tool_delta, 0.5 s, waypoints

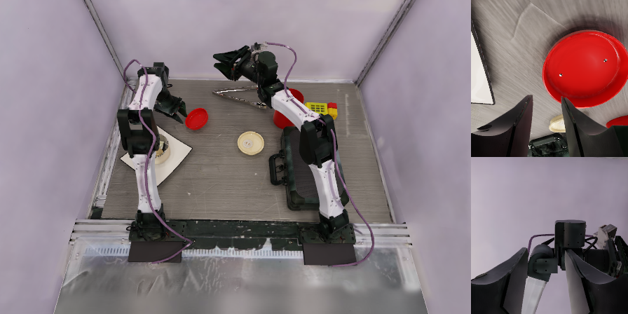R -51 667 743, -80 -6 60, -1 100 9, 37. L -215 892 655, 13 99 8, 46 -13 88, 28. Camera 981, 1 88 47, 100 -1 0

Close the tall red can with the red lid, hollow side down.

R499500500500500500499 L477493557501502497500
